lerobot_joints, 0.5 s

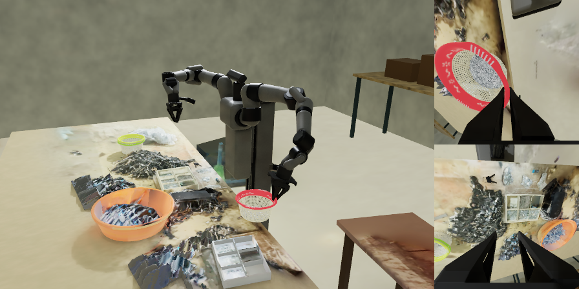R joints -74 74 -48 -129 11 -44 -85, 340 -86 277, -2 22 -98, 1 98 21, 40. L joints -94 112 -106 -66 -27 -60 -24, 116 593 131, 28 -5 -96, -95 16 -28, 9. Torso joints 600. Base. Camera 763 1767 834, -31 -89 -34, -94 33 0
{"right_j1.pos": -73.7, "right_j2.pos": 74.0, "right_j3.pos": -48.2, "right_j4.pos": -129.4, "right_j5.pos": 11.0, "right_j6.pos": -43.6, "right_j7.pos": -85.1, "right_grip.pos": 44, "left_j1.pos": -93.8, "left_j2.pos": 112.4, "left_j3.pos": -106.2, "left_j4.pos": -66.4, "left_j5.pos": -26.9, "left_j6.pos": -60.5, "left_j7.pos": -24.3, "left_grip.pos": 10, "t1.pos": 600.0, "forward.pos": 0.0, "left.pos": 0.0, "turn_left.pos": 0.0}

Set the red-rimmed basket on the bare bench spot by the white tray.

{"right_j1.pos": -73.7, "right_j2.pos": 74.0, "right_j3.pos": -48.2, "right_j4.pos": -129.4, "right_j5.pos": 11.0, "right_j6.pos": -43.6, "right_j7.pos": -85.1, "right_grip.pos": 45, "left_j1.pos": -93.6, "left_j2.pos": 111.8, "left_j3.pos": -107.8, "left_j4.pos": -67.0, "left_j5.pos": -27.4, "left_j6.pos": -59.1, "left_j7.pos": -22.6, "left_grip.pos": 0, "t1.pos": 600.0, "forward.pos": 0.0, "left.pos": 0.0, "turn_left.pos": 0.0}
